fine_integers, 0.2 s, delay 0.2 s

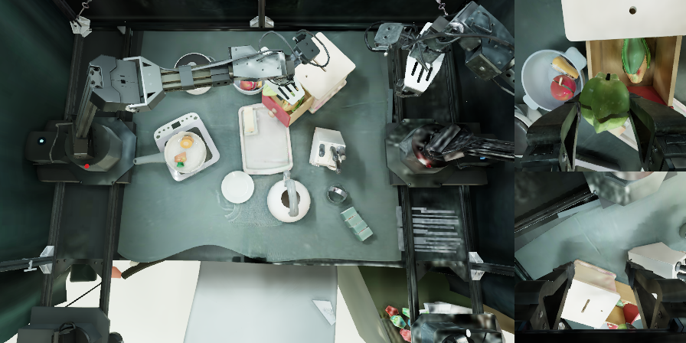R 117 -339 251, 0 1 -100, -92 39 0, 60. L 161 -43 133, 28 -5 -96, -72 -67 -18, 41. Camera -230 1 946, 18 1 -98, 1 -100 -1
11709,-33895,25077,-17252,26168,90,5998,16142,-4273,13268,-27702,12463,-4335,4091

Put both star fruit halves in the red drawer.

11708,-33894,25102,-17250,26170,83,6009,15660,-7124,14280,-27949,12445,-4932,3630
